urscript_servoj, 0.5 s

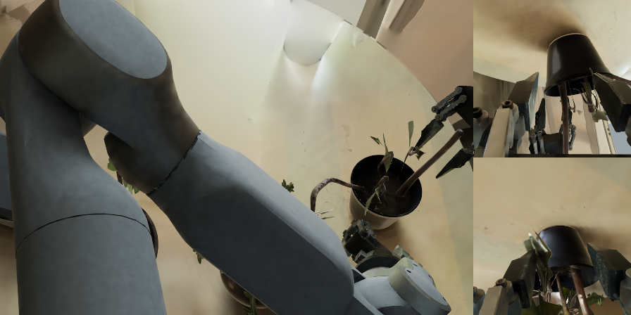R joints 29 46 -83 59 -138 -25 81, 503 -217 78, -28 51 -81, -87 -50 -1, 50. L joints 153 82 -88 -124 68 5 75, 371 -112 88, 65 -34 -68, 60 78 18, 51. Camera -7 206 845, 55 -14 -82, -8 -99 12
servoj([0.5038, 0.8067, -1.4482, 1.0236, -2.4009, -0.4393, 1.4090]) # right
rq_move(110) # right
servoj([2.6620, 1.4381, -1.5292, -2.1699, 1.1951, 0.0816, 1.3077]) # left
rq_move(107) # left

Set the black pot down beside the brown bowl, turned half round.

servoj([0.4988, 0.8607, -1.4899, 0.9810, -2.3837, -0.4958, 1.4088]) # right
rq_move(111) # right
servoj([2.7201, 1.4622, -1.4872, -2.1016, 1.2459, 0.1417, 1.3494]) # left
rq_move(109) # left
